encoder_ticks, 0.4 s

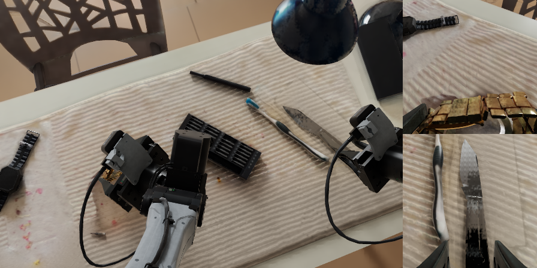R joints -25 75 27 -12 -30 -40, 282 -267 52, 61 27 -75, 40 -92 -1, 38. L joints -31 111 57 -8 -54 -54, 400 145 59, 66 54 -52, 62 -78 -4, 75. Camera 159 71 824, 30 -11 -95, -35 -94 0
1767,2902,2356,1916,1708,1597,38,1691,3306,2692,1957,1437,1432,75

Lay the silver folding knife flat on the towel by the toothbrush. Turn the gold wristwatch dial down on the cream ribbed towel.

1767,2902,2356,1916,1708,1597,38,1669,3406,2608,2373,1273,1601,65
